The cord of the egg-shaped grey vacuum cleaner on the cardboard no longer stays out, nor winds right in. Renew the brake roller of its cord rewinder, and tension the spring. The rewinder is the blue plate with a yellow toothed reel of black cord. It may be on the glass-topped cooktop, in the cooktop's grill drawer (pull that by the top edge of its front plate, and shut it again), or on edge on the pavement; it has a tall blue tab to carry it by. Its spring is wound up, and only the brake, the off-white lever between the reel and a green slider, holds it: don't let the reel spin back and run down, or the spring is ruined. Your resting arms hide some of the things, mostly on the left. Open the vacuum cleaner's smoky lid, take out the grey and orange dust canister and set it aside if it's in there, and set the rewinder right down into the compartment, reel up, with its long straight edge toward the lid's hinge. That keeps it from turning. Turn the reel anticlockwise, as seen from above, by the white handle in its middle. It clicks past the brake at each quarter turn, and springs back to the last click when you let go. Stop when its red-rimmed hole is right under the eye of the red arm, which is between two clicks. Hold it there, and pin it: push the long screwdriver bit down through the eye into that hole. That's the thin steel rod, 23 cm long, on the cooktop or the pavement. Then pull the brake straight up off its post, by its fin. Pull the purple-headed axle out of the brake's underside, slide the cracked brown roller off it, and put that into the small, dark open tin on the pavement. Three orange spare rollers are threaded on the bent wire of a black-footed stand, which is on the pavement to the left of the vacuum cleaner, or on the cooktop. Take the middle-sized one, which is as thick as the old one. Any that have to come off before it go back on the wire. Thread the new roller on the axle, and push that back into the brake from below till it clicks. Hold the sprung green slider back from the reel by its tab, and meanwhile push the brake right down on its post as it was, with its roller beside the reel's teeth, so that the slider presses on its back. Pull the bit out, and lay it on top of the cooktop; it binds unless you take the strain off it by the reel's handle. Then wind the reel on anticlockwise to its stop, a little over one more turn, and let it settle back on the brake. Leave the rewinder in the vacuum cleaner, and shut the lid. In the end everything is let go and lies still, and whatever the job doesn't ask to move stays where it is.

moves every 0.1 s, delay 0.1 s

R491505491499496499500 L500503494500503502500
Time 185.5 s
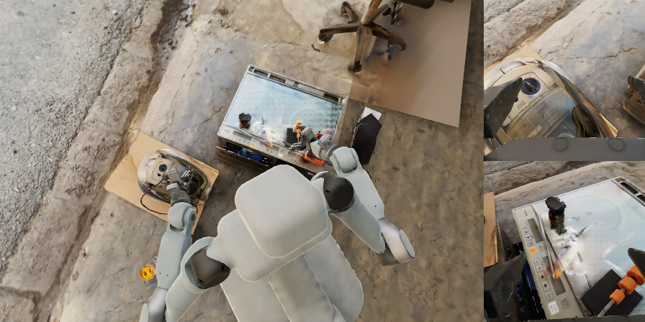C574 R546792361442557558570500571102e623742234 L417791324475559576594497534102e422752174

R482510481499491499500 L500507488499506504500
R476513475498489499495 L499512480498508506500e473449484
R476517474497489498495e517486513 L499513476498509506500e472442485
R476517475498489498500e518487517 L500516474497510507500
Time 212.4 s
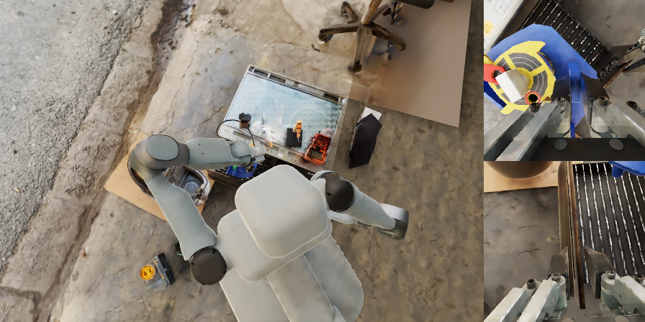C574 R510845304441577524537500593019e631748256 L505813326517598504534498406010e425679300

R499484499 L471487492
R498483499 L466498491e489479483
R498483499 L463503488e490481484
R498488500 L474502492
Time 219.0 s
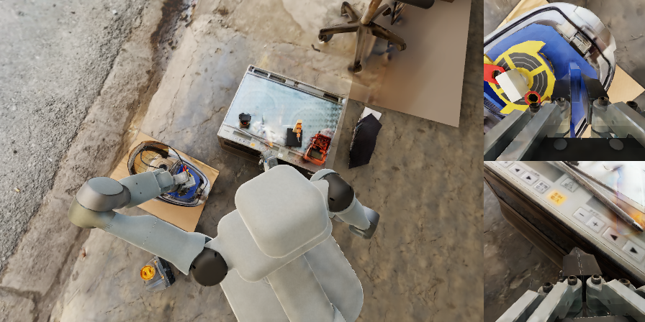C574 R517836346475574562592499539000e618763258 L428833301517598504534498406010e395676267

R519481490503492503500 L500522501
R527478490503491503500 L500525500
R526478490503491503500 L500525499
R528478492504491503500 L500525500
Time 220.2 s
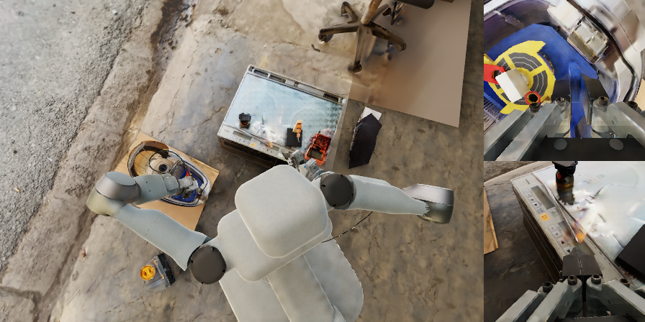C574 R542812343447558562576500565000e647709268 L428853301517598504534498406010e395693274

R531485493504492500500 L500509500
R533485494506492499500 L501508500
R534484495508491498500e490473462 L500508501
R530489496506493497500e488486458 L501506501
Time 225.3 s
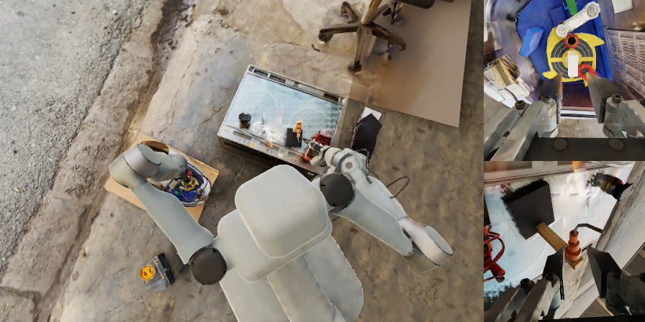C574 R569800359454563563424436509025e634716235 L417846315499600502427498568026e414683293

R491511513
R491512514500501501500
R492510513
R495507508
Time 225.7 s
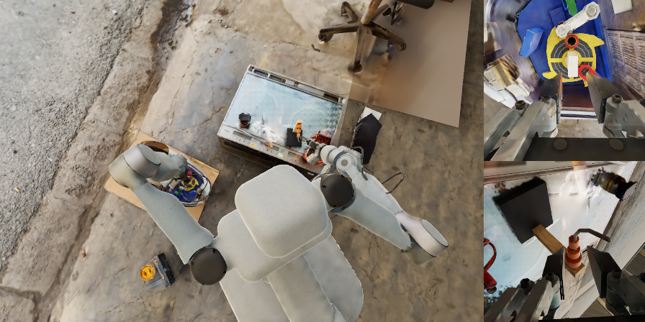C574 R565804364454562563424435509025e635722239 L417846315499600502427498568026e414683293

R496506507
R497506507
R497506506
R498505505
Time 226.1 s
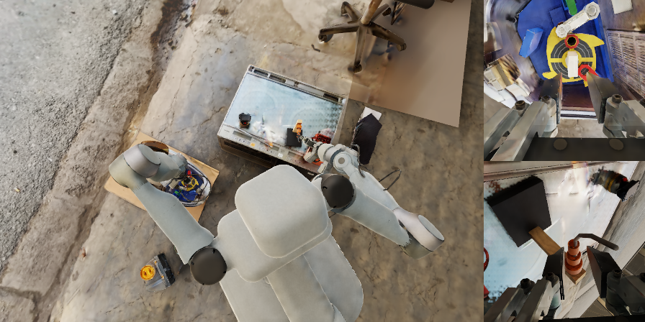C574 R564806366454562563425435509025e636725243 L417846315499600502427498568026e414683293

R499504504
R499503504
R498504505
R498505505
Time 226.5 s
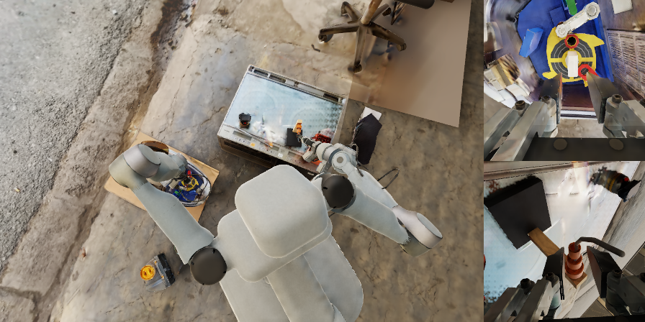C574 R563807368454562563425435509025e636727244 L417846315499600502427498568026e414683293

R499503504
R500502502500500500495
R501501501500500500495
R501500501500500500494
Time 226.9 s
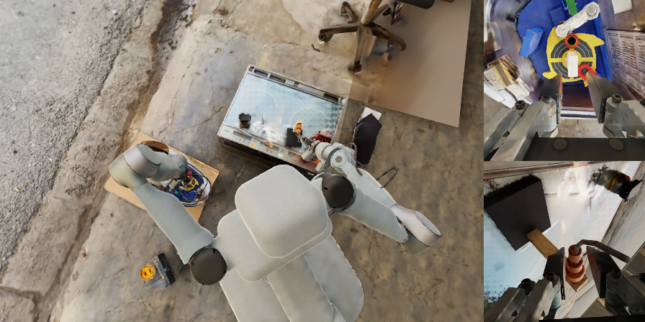C574 R562808368454562563425435509021e636728246 L417846315499600502427498568026e414683293

R501500501500500500494
R501500501500500500494
R500500501500500500494
R500500501500500500494
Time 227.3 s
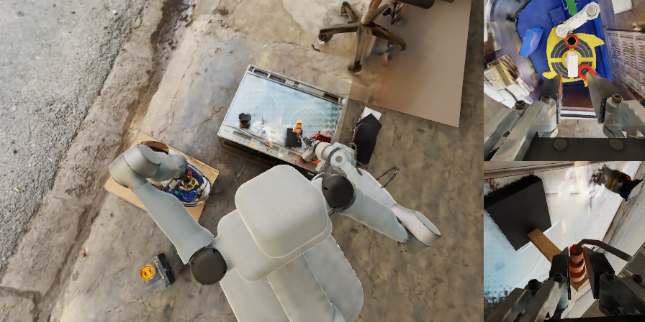C574 R562808368454562563425435509013e637728246 L417846315499600502427498568026e414683293

R500500500500500500495
R500500500500500500495
R500500500500500500495
R500500500500500500495
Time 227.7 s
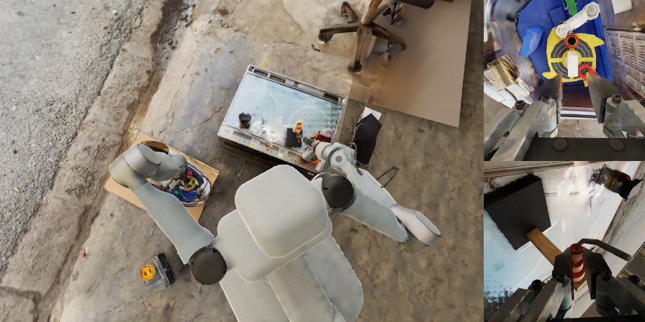C574 R562808369454562563425435509012e637728246 L417846315499600502427498568026e414683293

R500500500500500500507
hold
hold
hold
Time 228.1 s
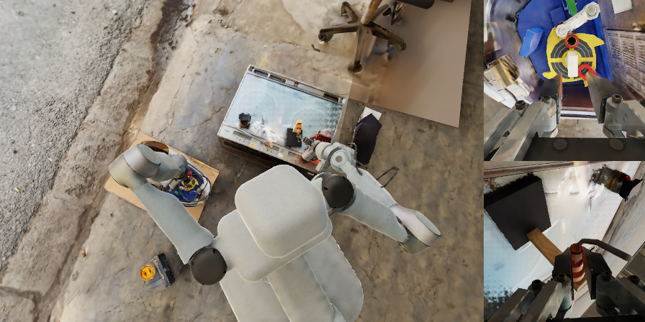C574 R562808369454562563425435509012e637728246 L417846315499600502427498568026e414683293

R500499496497500500500
R499498491493500501500
R499499491490499501500
R499499493489499501500
R499498495489499501500
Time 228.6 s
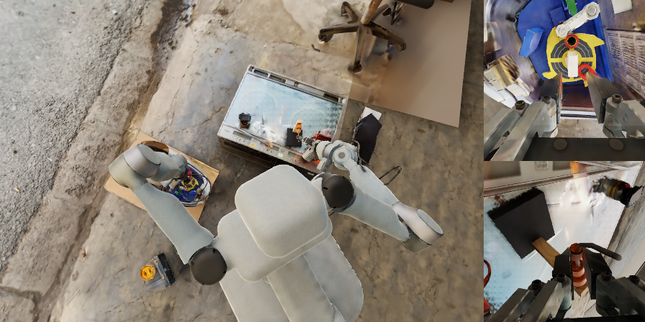C574 R562808365452569554426435518012e638726249 L417846315499600502427498568026e414683293

R499498494489500501500
R500498496489500501500
R500499497489500502500
R500499498490500503500
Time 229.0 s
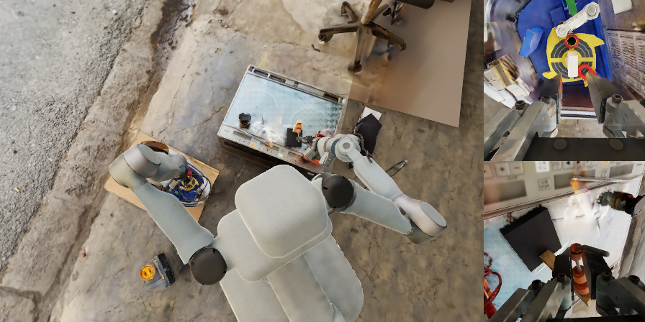C574 R561808363450577540429437531012e642724257 L417846315499600502427498568026e414683293

R501499498490500503500e510486523
R501499498489500503500e510483525
R501499497489501503500
R501499496489501503500
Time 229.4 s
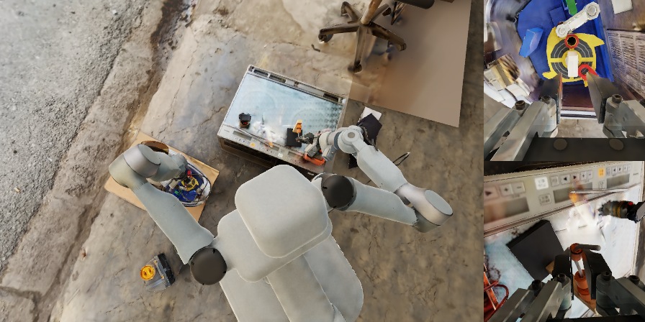C574 R561808361446579529432439541012e645720265 L417846315499600502427498568026e414683293

R501498496489501504500
R501498496488502504500
R501498496488503504500e505485521
R501498497488502504500e505484523
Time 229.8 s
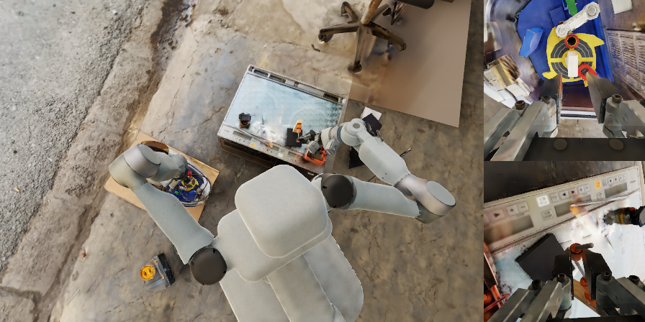C574 R561807359442579517438443553012e646717272 L417846315499600502427498568026e414683293

R501498497488501504500
R501498497487502503500
R501498497487503503500
R501498497487503504500
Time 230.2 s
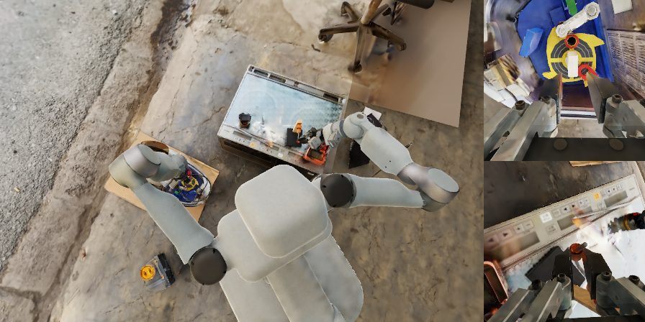C574 R560806357437578504443450565012e647712281 L417846315499600502427498568026e414683293

R501497497487503504500
R501497497487503503500
R501496497486503504500
R501495498486504504500
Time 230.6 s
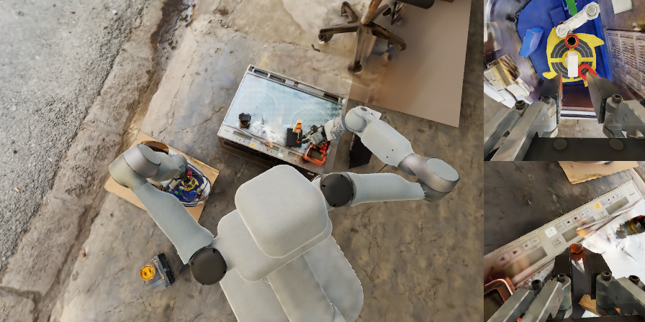C574 R560804355432573492449461577012e647710288 L417846315499600502427498568026e414683293

R502496498487504503500
R502492497492502501500
R502489496
R500486496e501506485
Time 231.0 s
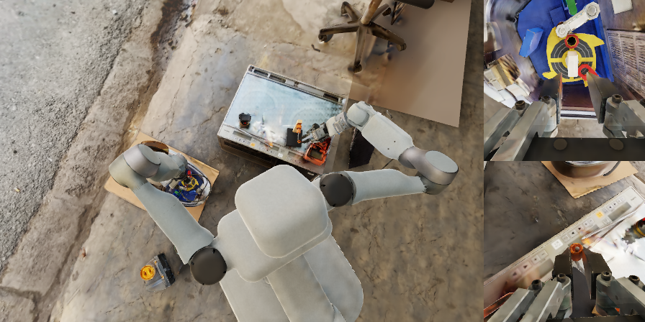C574 R561800354430570485453470583012e647709291 L417846315499600502427498568026e414683293

R499485494e501507484
R498482495
R497481495
R505484501500503502500
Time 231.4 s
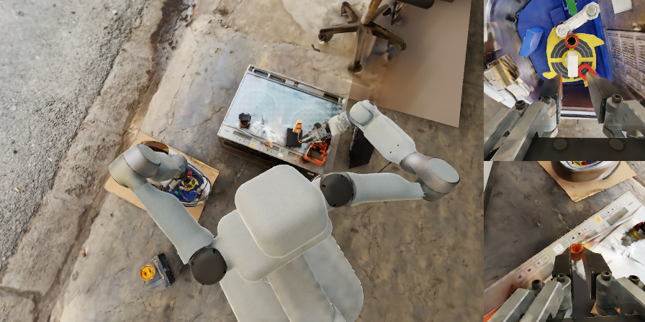C574 R560794352430570485453470583012e648710286 L417846315499600502427498568026e414683293

R514489506500507503500
R524500515499510504500
R527507520498512506500
R528511521497512505500
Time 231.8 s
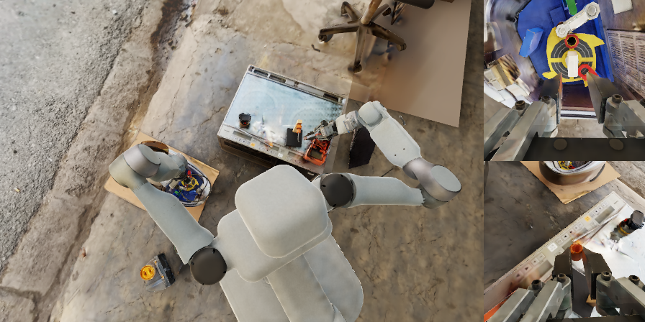C574 R567792357424564494466468588012e648711281 L417846315499600502427498568026e414683293

R526515521496512505500
R524517523496513505500
R523519521496512504500e498514504
R521521521495511504500e497518506
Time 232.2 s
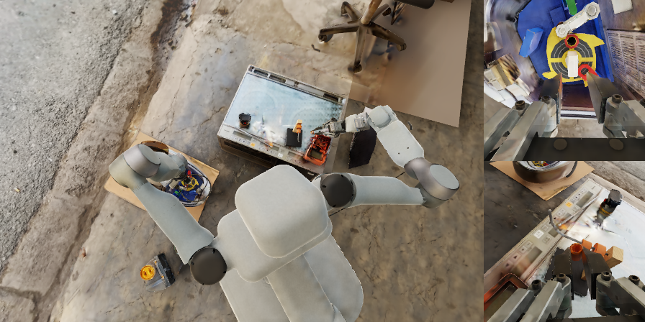C574 R577798365419559504483470594012e647713283 L417846315499600502427498568026e414683293

R518523523494512504500
R518524522494512504500
R517526521494511503500
R516529521493511502500e495518514
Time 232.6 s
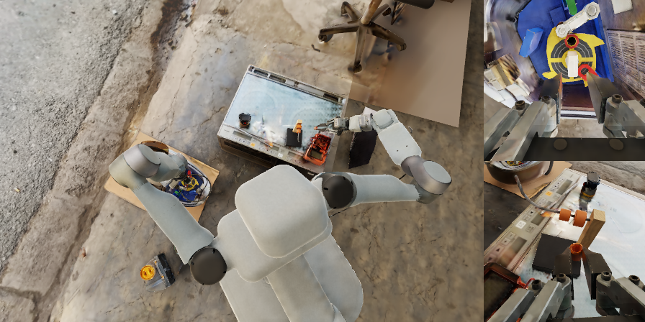C574 R583807375417554513501478597012e646719287 L417846315499600502427498568026e414683293

R515529521493511502500e494523511
R508517514496507501500
R508518513496507500500
R508524519494509501500
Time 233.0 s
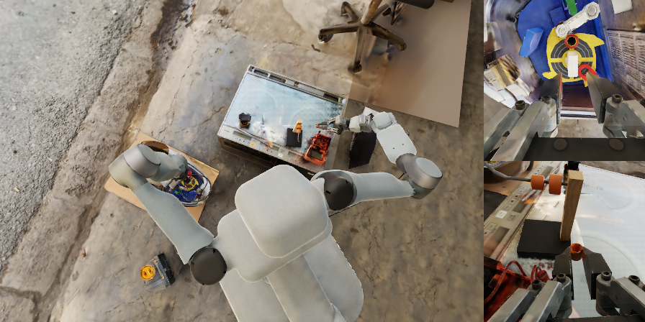C574 R588816382418553520515486598012e644726293 L417846315499600502427498568026e414683293

R511531520492510501500e491524511
R508520513495507500500e493521503
R506517514496507500500
R506521516495508499500
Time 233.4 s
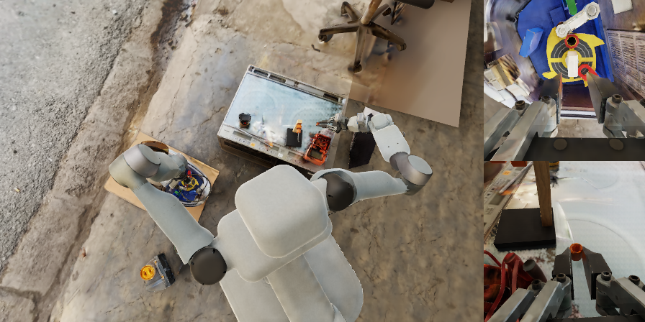C574 R591825388421555525526494596012e641732296 L417846315499600502427498568026e414683293

R506523515495508499500
R505519511496506500500
R504516507497504500500
R502514504
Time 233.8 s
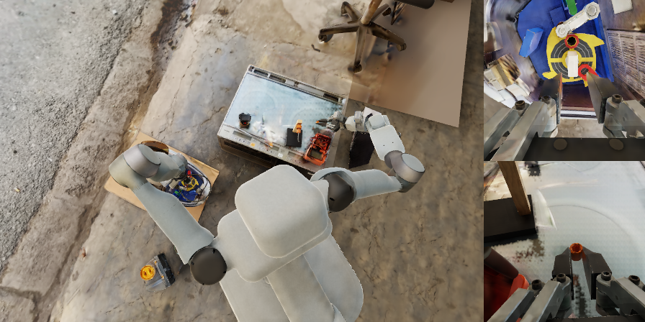C574 R593832392423557528533498594012e639736299 L417846315499600502427498568026e414683293

R501512502499501500500
R501509502
R501508501499501500500
R500505500
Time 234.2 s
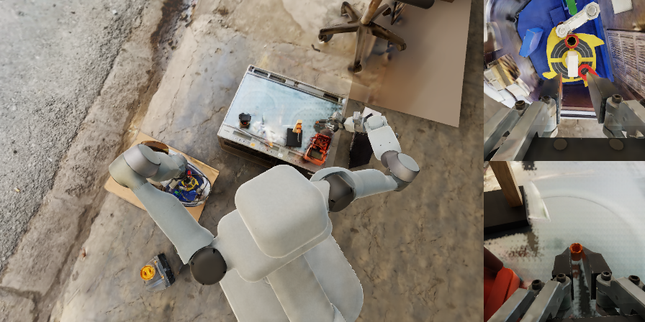C574 R593836393423557529535499594012e637740300 L417846315499600502427498568026e414683293

R500505499
R500506499
R500507499
R500507499
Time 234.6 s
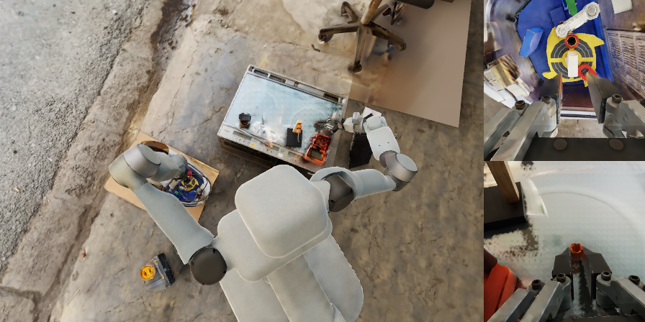C574 R593838393423557529535499594012e636741300 L417846315499600502427498568026e414683293

R500504499
hold
hold
hold
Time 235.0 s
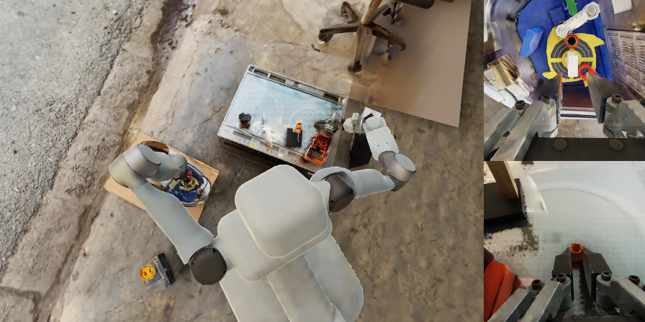C574 R593839393423557529535499594012e636742301 L417846315499600502427498568026e414683293

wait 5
R500500500500500500514
R500500500500500500507
hold
hold
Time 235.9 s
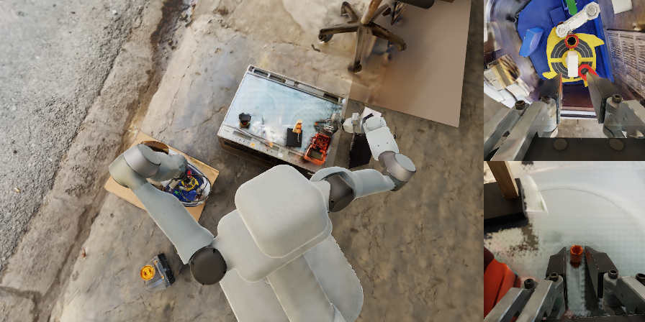C574 R593839393423557529535499594020e636742301 L417846315499600502427498568026e414683293

hold
hold
R500500500500500500506
R500500500500500500506
R500500500500500500505
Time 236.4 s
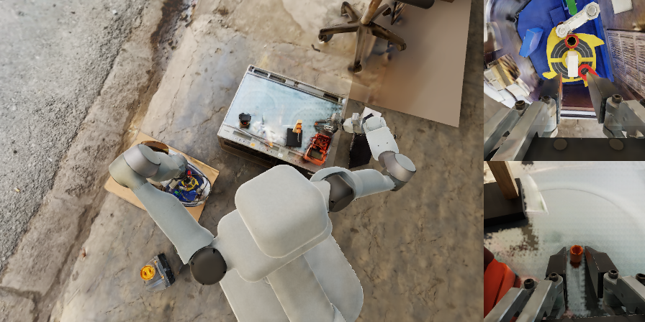C574 R593839393423557529535499594024e636742301 L417846315499600502427498568026e414683293

hold
hold
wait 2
R502493499
R505486498
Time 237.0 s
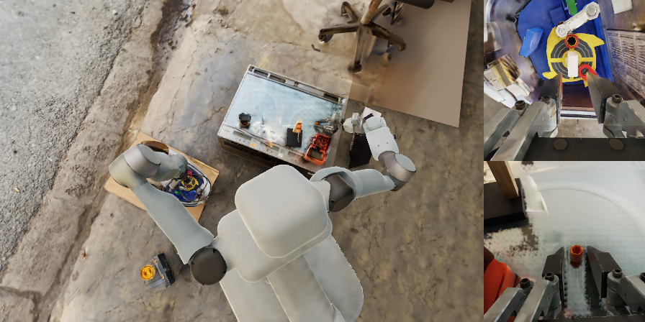C574 R593838392423557529535500594025e637740300 L417846315499600502427498568026e414683293

R506477498502498499500
R505472496504496498500
R499473494508491496500
R494478492511487494500
